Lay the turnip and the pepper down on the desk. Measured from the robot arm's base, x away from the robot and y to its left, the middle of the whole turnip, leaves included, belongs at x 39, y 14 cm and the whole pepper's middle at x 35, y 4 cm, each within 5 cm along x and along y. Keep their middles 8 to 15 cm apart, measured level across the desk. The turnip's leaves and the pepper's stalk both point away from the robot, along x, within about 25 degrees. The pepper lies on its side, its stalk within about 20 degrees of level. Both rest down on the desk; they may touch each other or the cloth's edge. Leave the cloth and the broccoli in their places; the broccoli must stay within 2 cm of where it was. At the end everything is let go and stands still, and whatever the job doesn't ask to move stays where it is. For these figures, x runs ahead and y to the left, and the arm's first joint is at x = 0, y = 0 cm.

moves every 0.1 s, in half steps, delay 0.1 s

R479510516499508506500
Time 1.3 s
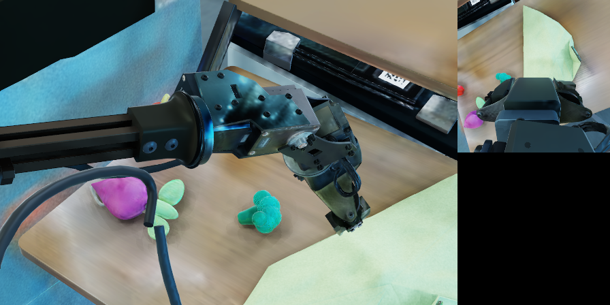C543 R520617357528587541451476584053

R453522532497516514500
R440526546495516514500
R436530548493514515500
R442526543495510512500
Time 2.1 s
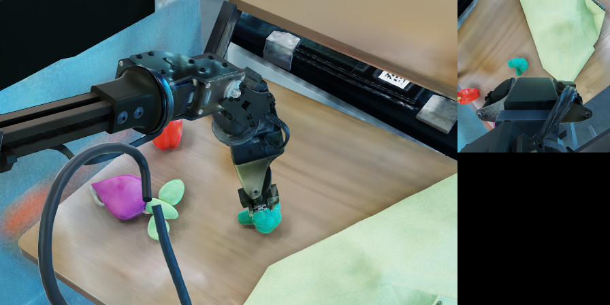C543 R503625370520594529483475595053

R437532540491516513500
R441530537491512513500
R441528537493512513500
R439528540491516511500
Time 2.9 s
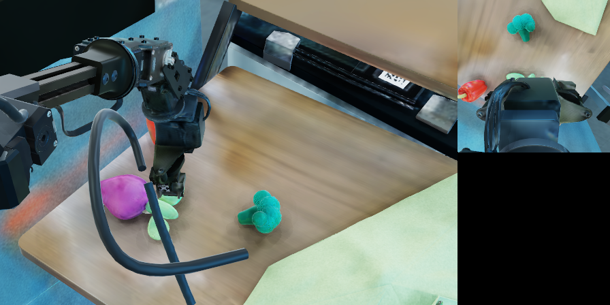C543 R483636384509599514516485597053

R445528533491512509500
R451526531493516509500
R454522526493512507500
R462518522492510505500
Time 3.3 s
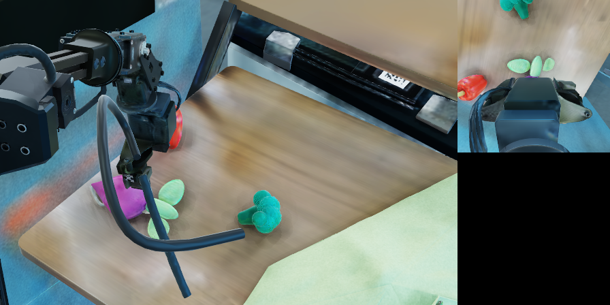C543 R474642391505600507529492595053

R467518517494508505500
R473516512496506504500
R477514508496506504500
R479510508498504502500
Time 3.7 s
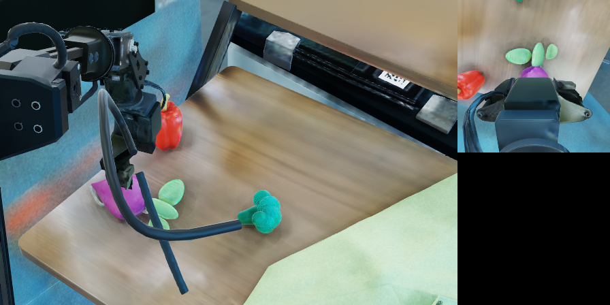C543 R470645394503600504535496594053

R481510508498504502500
R480510506496504502500
R480510506496504502500
R482508506498504502500
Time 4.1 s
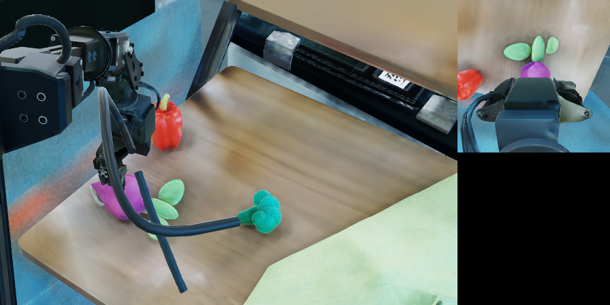C543 R468647395501600502538498592053

R484504503
R488502501
R492500499
R492500499
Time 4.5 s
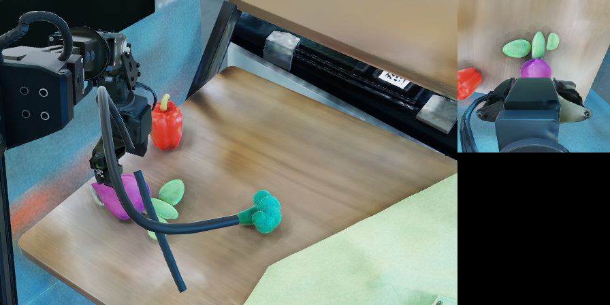C543 R467647396501600501540499592053

R492500499
R492500499
R492500499
R494500499
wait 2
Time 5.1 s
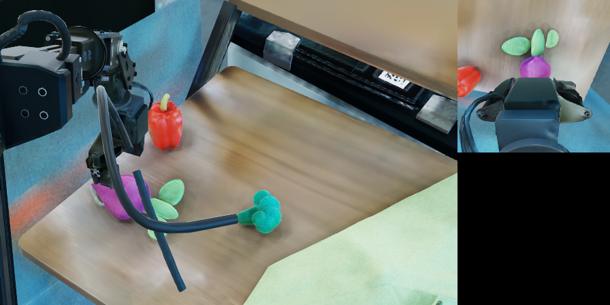C543 R466647396501600501540499592053

hold
R496522498500498500500
R492538497500496500500
R490534497
R496532496
R502528500
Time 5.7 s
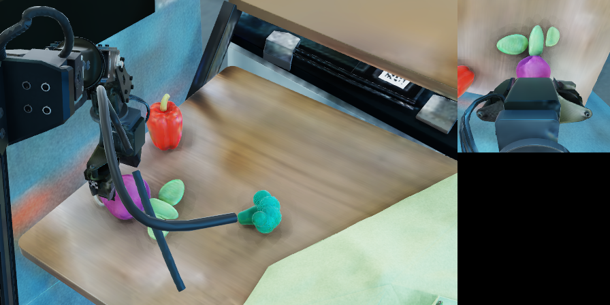C543 R465652396501600501538499592053

R504526498
R504522498
R504520500
R504518500
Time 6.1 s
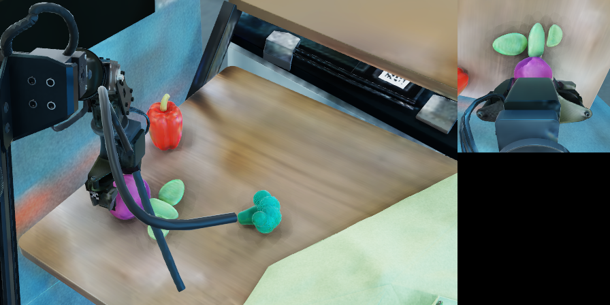C543 R464656396501600501538499592053

R504518498
R506518497
R506514499
R504508500
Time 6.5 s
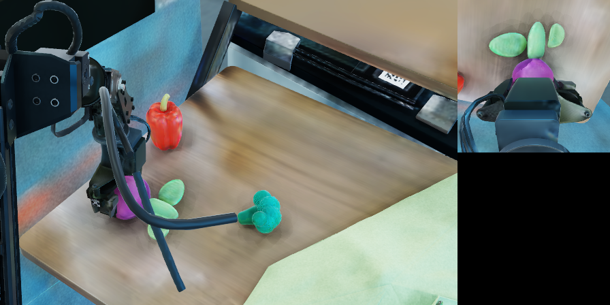C543 R464659396500600501538499592053

R504504500
R504504500
R504504500
R504502500
hold
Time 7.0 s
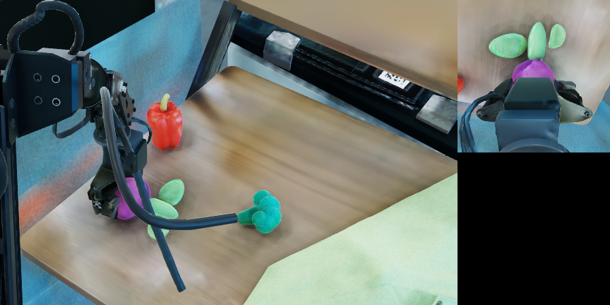C543 R465660396500600501538499592053

hold
hold
hold
R500500500500498500460
R500500500500498500460
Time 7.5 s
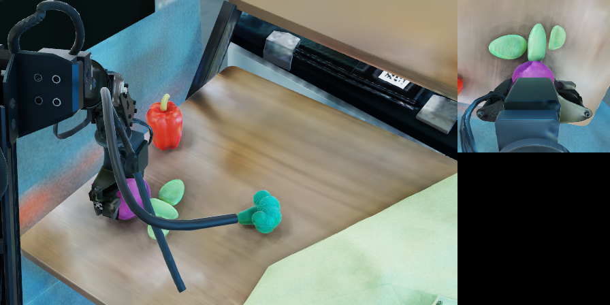C543 R465660396500600501538499593047

R500500500500500500460
R500500500500500500460
R500500500500500500460
R496456504
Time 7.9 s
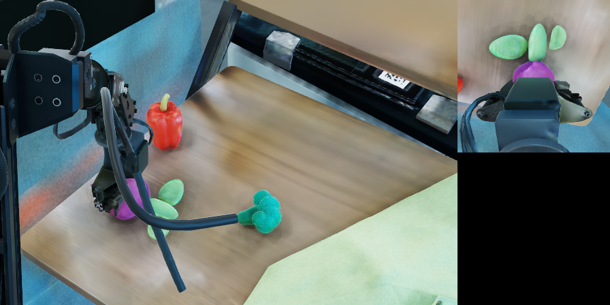C543 R465660396500600501537499593040

R491412509
R493434507
R497470510
R496492500
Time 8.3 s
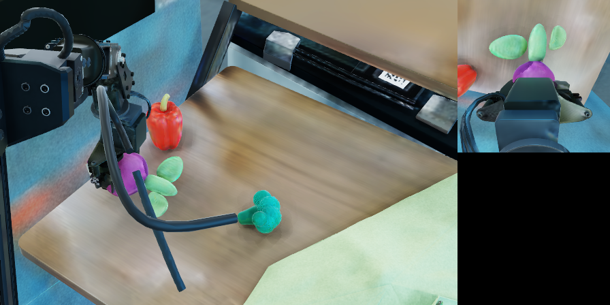C543 R465650396500600501537499593040

R496496500
R496496500
R496496500
R496496500
hold
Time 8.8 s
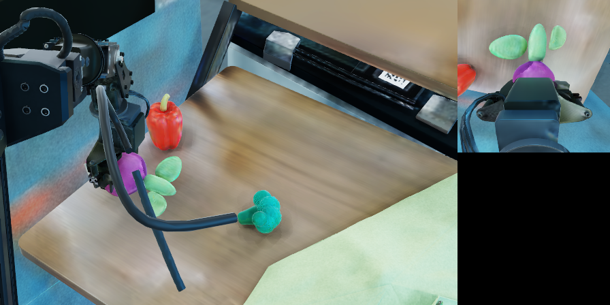C543 R465650396500600501538499593040

hold
hold
R509500505500490500490
R517502509500478500490
R525502512500470500490
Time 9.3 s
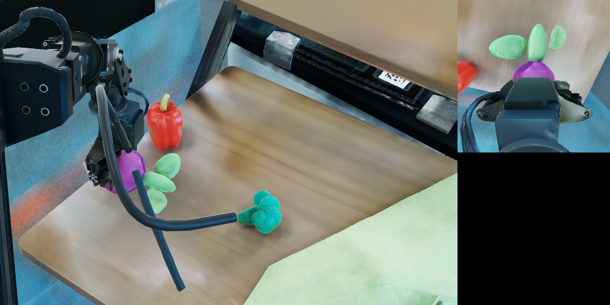C543 R465650397500600501533499595040

R531506511500468500490
R535504513500468500490
R533504513500468500490
R533506515500468500490
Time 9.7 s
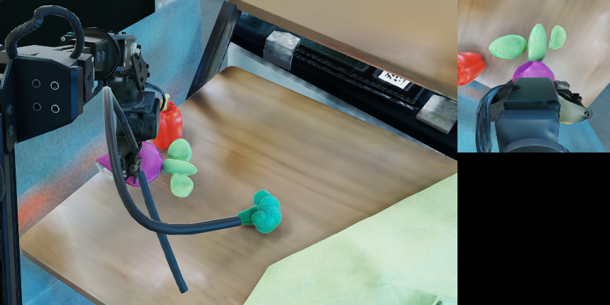C543 R469650400500600501507499600040

R533506513500466502490
R533506513500466502490
R533508513500468500490
R533508513500468500490
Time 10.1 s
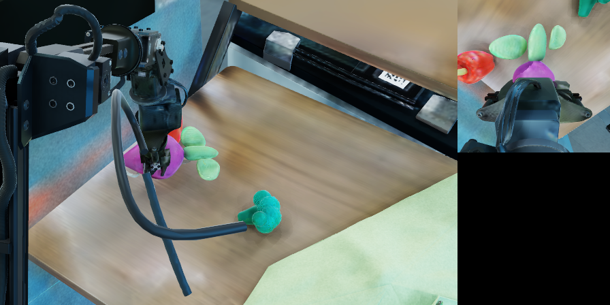C543 R475651403500600502481498598040

R533510513498468500490
R531514513500468500490
R531518511500468502490
R529522509500468502490
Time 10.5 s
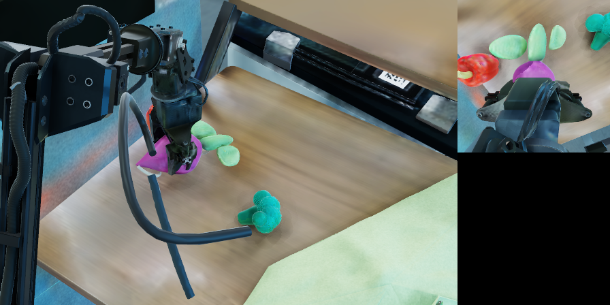C543 R481652406499600501456499590040

R523524508500472500490
R516520505500482500490
R508516501500488500490
R506516499502492500490
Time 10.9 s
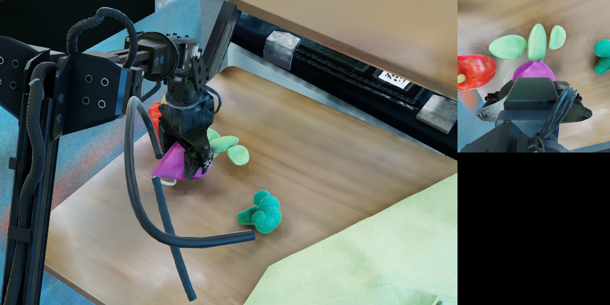C543 R483656407499600499441500581040

R506516499502492500490
R506518497500492500490
R506520497502492500490
R506518495502492500490
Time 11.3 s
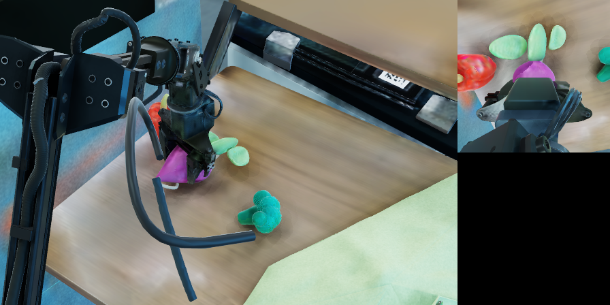C543 R484658408499600500436499577040

R504512496
R504508498
R506504499
R504504500
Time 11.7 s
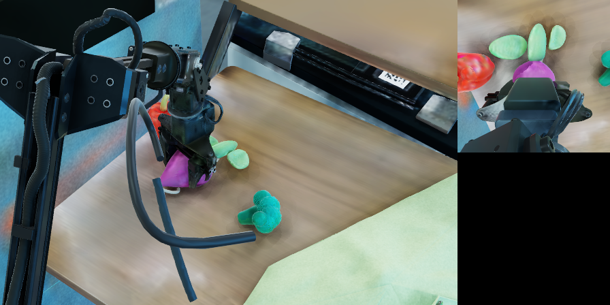C543 R484660407499600500435499576040

R504504498
R504504500
R504504498
hold
hold
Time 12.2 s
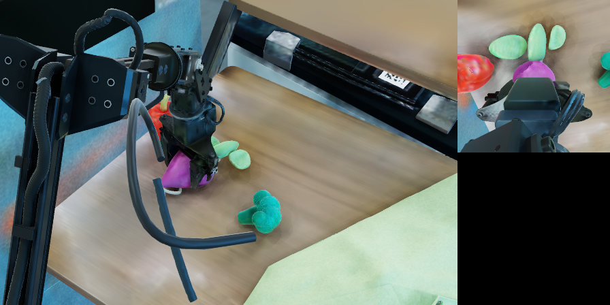C543 R484660407499600501434499575040

hold
hold
R500500500500500500514
R500500500500500500514
R500500500500500500511
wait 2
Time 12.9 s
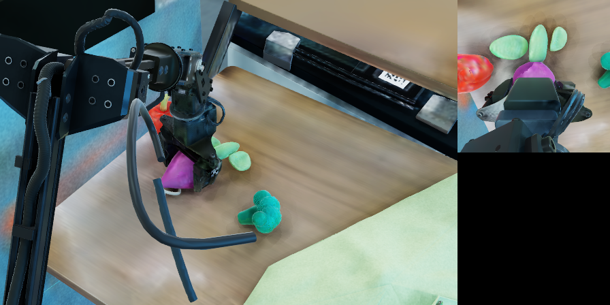C543 R485660407499600501434499575052

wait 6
R488478495502494502500
R477456492504488502500
R480456496510476501500
R484460501516466503500
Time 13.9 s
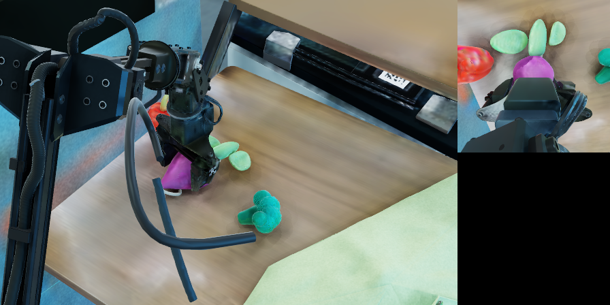C543 R483657406498600502430497571052

R484470503514466503500
R487472511516468501500
R489474517518466498500
R488476519516464499500
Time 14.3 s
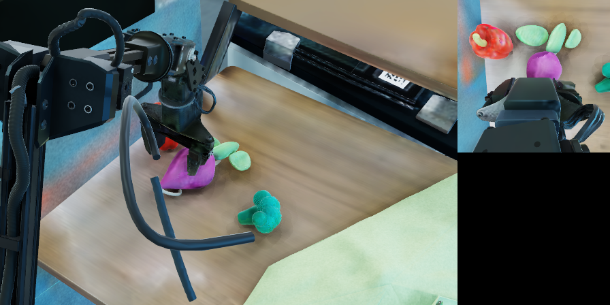C543 R481652407494599511415489551052

R488478523516466499500
R488480525518466496500
R488482527520466496500
R488480527520468496500
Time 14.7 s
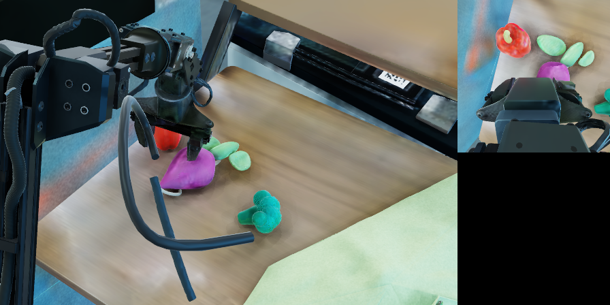C543 R479650410491598520404486526052

R490480527518468494500
R491480529520466494500
R489482531519466492500
R491484529519468492500
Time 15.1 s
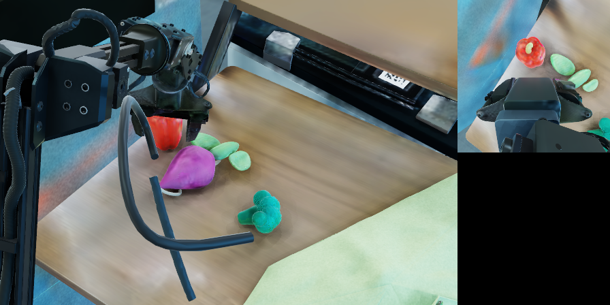C543 R477647415487595529401487500052

R492488519514482495500
R491490517510486495500
R492492519512480495500
R492492521514480495500
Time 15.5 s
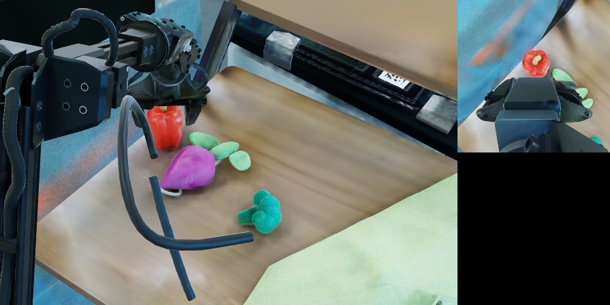C543 R476645418486592536402492483052

R493494515508488495500
R493500509508488495500
R491506507510484495500
R490508505510486495500
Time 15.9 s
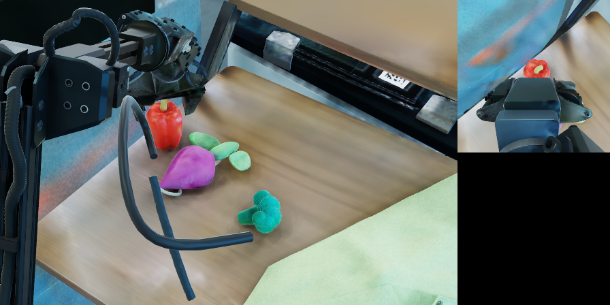C543 R476645421485590542404497472052

R492506503504492498500
R494502501
R492500501
R492498503
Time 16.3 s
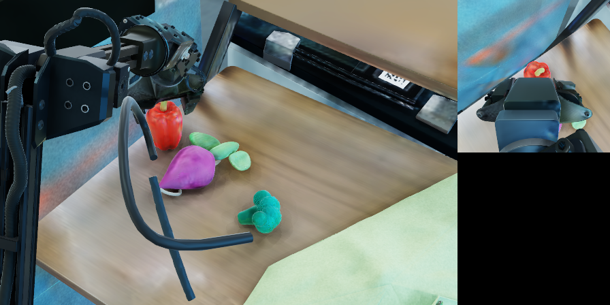C543 R476646421485589543405499468052

R494498503
R494498501
R496496502
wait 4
R513510507
R525518512
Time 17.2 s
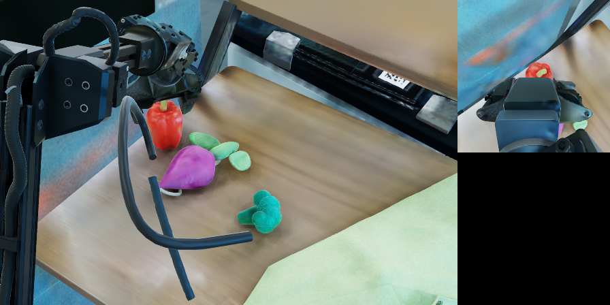C543 R475646422484589543405499467052

R521516508
R509516507
R501518510
R497522512
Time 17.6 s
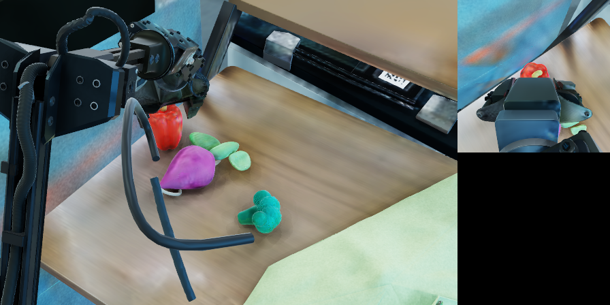C543 R476650423484589542406499467052

R499516512
R497512510
R497512510
R497512510
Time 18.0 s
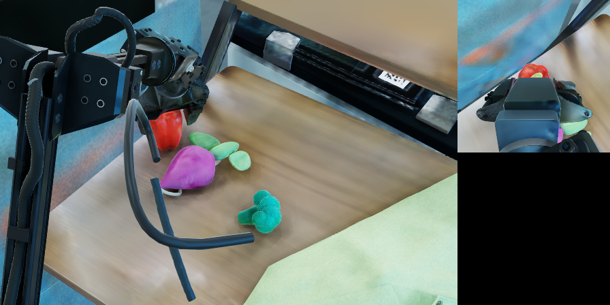C543 R476653425484589542406498467052

R497510510
R497508508
R499502506
R500500504
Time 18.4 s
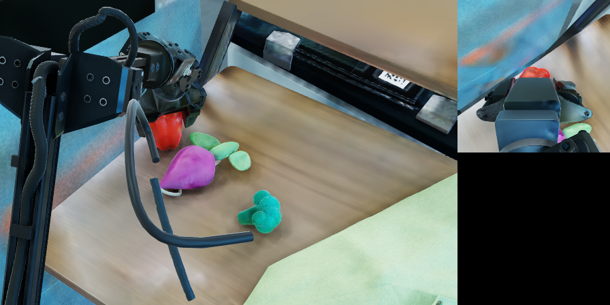C543 R475655426484589542406498467052

R502498504
R502498504
R502498504
R502500504
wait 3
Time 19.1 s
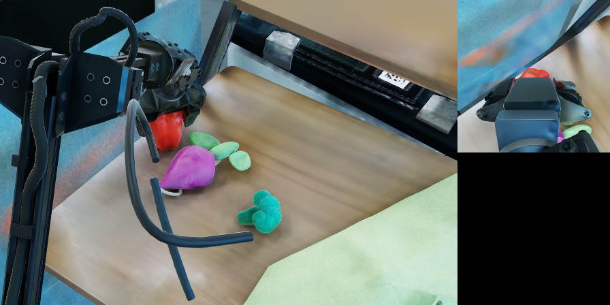C543 R475655426484589542406499467052

hold
R500500500500500500460
R500498500500500500460
R500500500500500500460
R500500500500498500460
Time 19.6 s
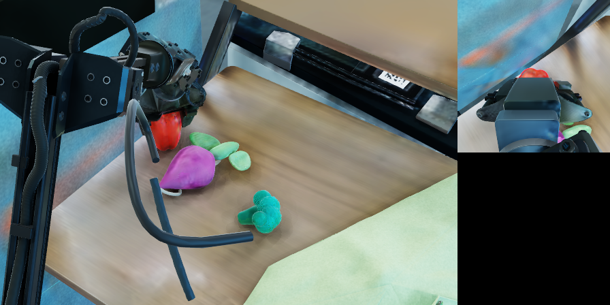C543 R475655426484589542406499467044

R500500500500500500460
hold
R502458498
R502416496
R500438498
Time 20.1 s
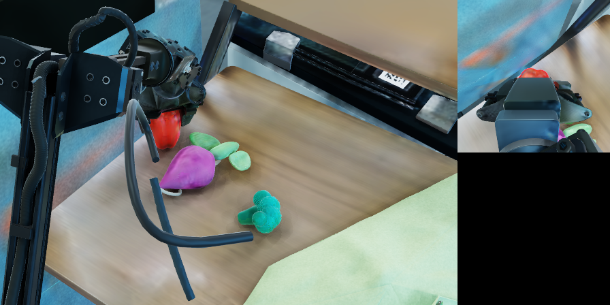C543 R475652426483589542405497468044

R500470502
R498496496
R497502494
R500500496
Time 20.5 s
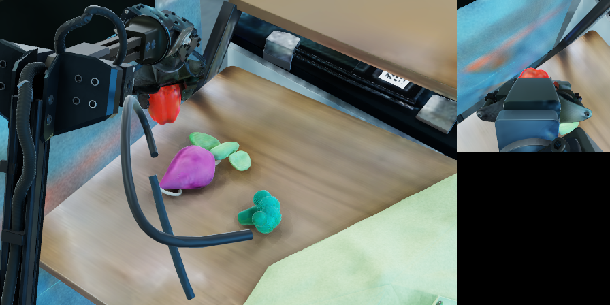C543 R475645427484588545405499468044

R500502496
R500502496
hold
hold
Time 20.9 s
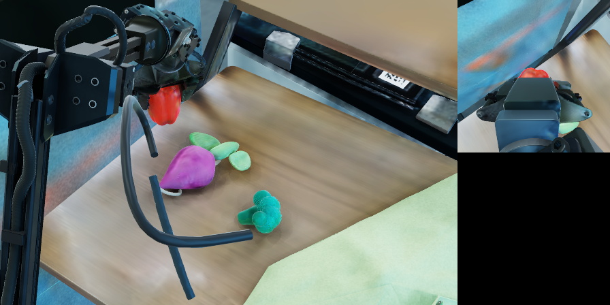C543 R475645427484588544405499468044

R501490494493504507490
R503480486483510512490
R510474479477514514490
R512476473475516516490
R519478466475520514490
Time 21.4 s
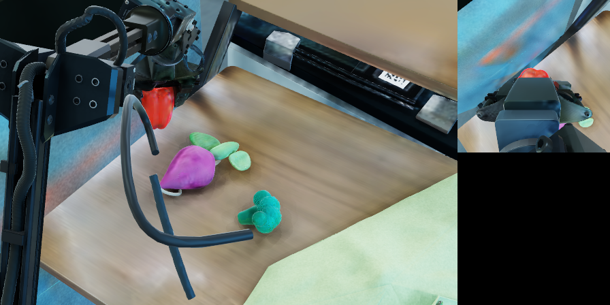C543 R474643422477592530404485475044

R521480464473520512490
R521484462473520512490
R519490462473518512490
R518496458471518511490
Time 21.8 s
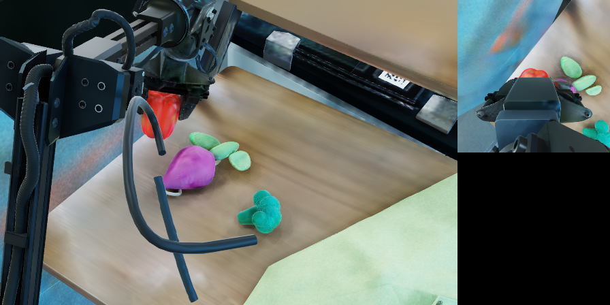C543 R476640414470595513405471493044

R520496460471520509490
R519504460471520509490
R519508460470520507490
R518510458468520505490
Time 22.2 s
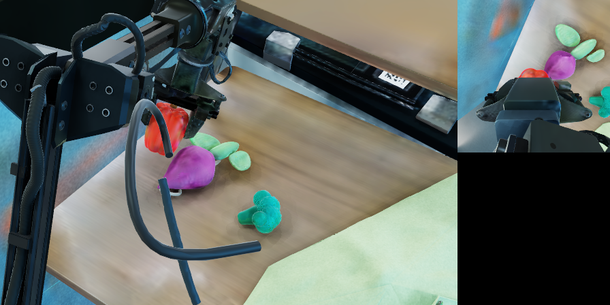C543 R479639406465594497407466513044

R518514458468518505490
R517520460466518505490
R517524460466520505490
R515528463466518503490
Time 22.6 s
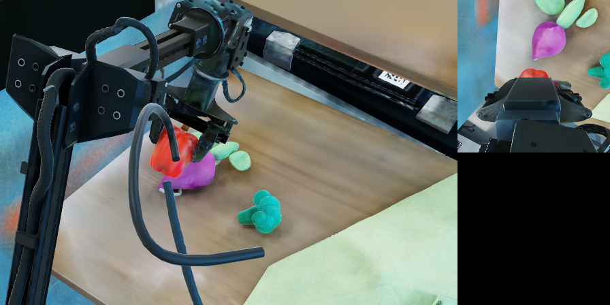C543 R482641398461590481411468534044

R515530463464516501490
R513534467464516499490
R509536469464516499490
R510536475468514499490
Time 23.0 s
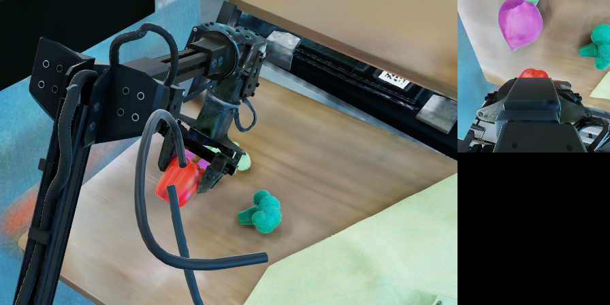C543 R484647390457583463416480551044

R508534481474512498490
R507528485478510498490
R505522491484506497490
R504520496490504499490
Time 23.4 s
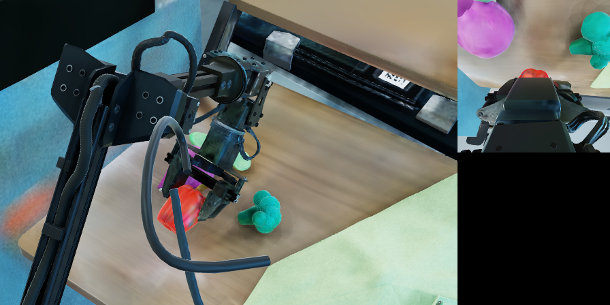C543 R485654386455575451420492560044

R504518498492504501490
R502516498492504499490
R502514498492504499490
R504514498494502499490
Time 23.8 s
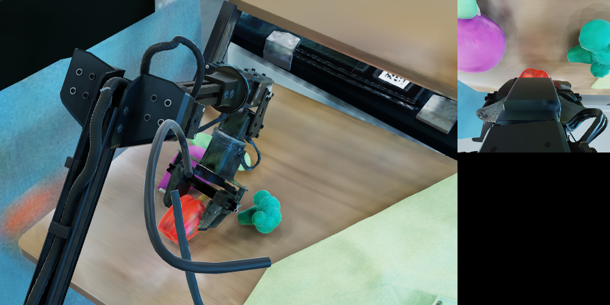C543 R485657386455572447422496563044

R504512498
R502506500
hold
hold
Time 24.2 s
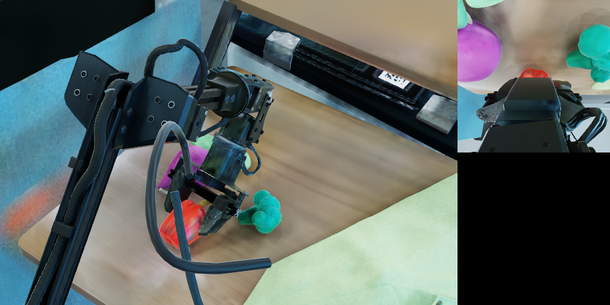C543 R485658385455571446422498563044

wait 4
R500500500498500500514
R500500500498500500510
R500500500500500500508
hold
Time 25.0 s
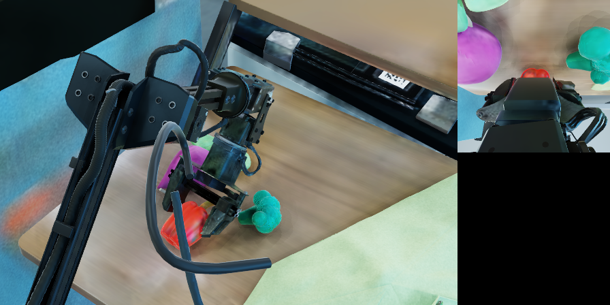C543 R486659385455571446422498563052

hold
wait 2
R500476500506500495500
R500452504513500489500
R501432510522500482500
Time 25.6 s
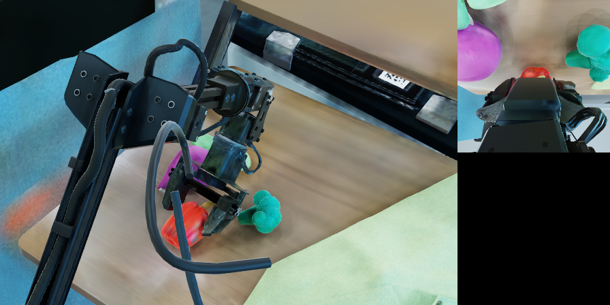C543 R486656385456572447422499563052

R501422514526500480500
R503430512526500482500
R501440510523498484500
R499466506513498491500
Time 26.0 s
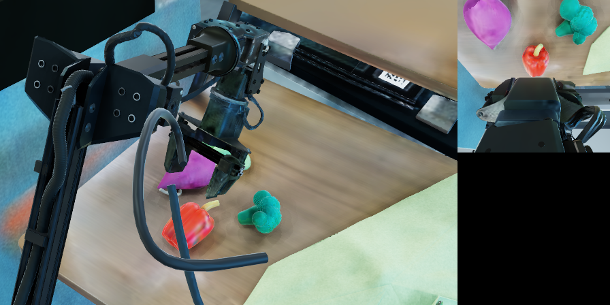C543 R487642387465584460423499564052

R496490502506500495500
hold
hold
hold
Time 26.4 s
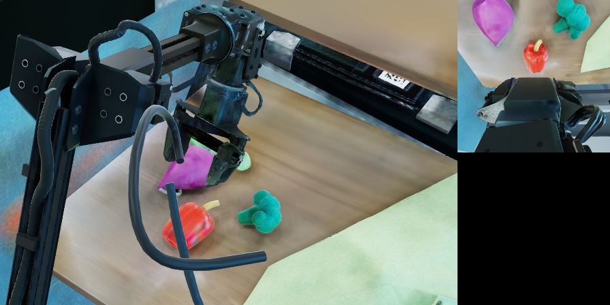C543 R487639387467587463423499564052

hold
hold
hold
hold
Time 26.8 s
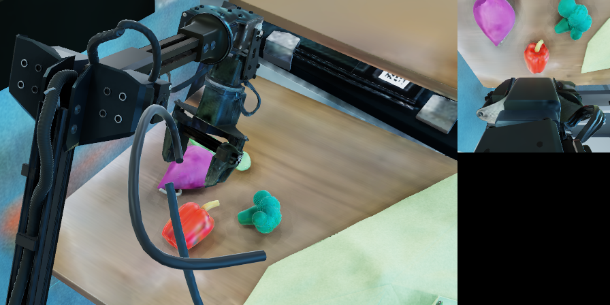C543 R487640388468587463423499564052

hold
hold
hold
hold
